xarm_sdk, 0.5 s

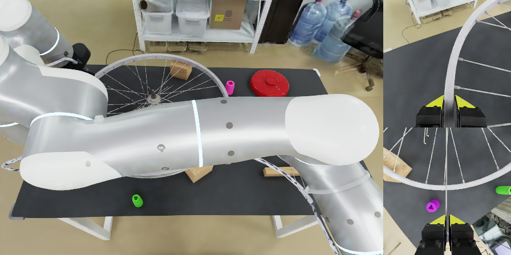R 415 320 167, 6 5 -100, -61 -79 -8, 4. L 797 388 84, 32 -13 -94, -39 -92 0, 14. Camera 150 15 722, 56 -4 -83, -1 -100 4
right.set_servo_cartesian([415.4, 319.8, 167.4, -175.6, -1.2, -37.5])
right.set_gripper_position(39)
left.set_servo_cartesian([796.9, 387.7, 83.7, 180.0, -20.1, -22.7])
left.set_gripper_position(141)

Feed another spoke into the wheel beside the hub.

right.set_servo_cartesian([415.6, 385.9, 148.7, -176.0, -1.3, -38.4])
right.set_gripper_position(0)
left.set_servo_cartesian([796.8, 387.6, 83.7, 179.9, -20.2, -22.6])
left.set_gripper_position(0)
